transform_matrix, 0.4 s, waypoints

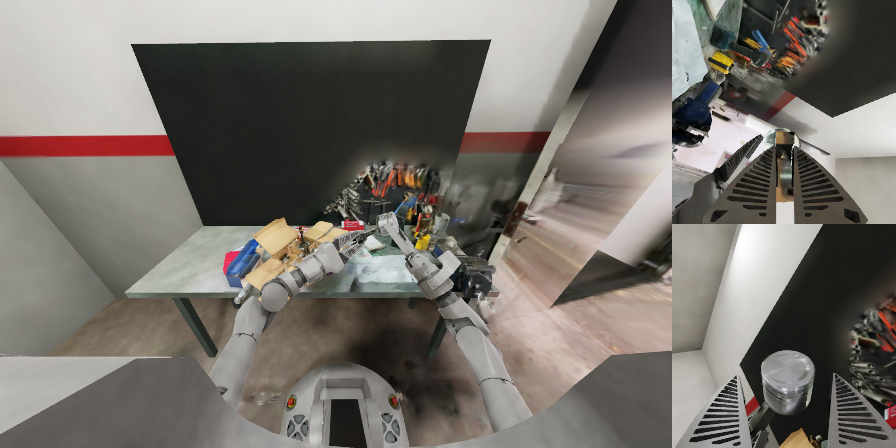R 340 -178 355, 76 45 46, 64 -53 -55, 117. L 336 -65 332, 55 -80 22, 29 44 85, 21. Base. Camera -231 24 703, 87 0 -49, -1 -100 -1
right matrix: 0.002 0.645 0.764 0.340 -0.714 -0.534 0.452 -0.178 0.700 -0.547 0.460 0.355; gripper: 0.117
left matrix: 0.782 0.289 0.552 0.336 0.406 0.436 -0.803 -0.065 -0.473 0.852 0.224 0.332; gripper: 0.021
base: 0.000 0.000 0.000

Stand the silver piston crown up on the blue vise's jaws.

right matrix: 0.009 0.644 0.765 0.351 -0.711 -0.534 0.457 -0.170 0.703 -0.549 0.453 0.359
left matrix: 0.782 0.289 0.552 0.337 0.406 0.435 -0.803 -0.065 -0.472 0.853 0.223 0.332; gripper: 0.000
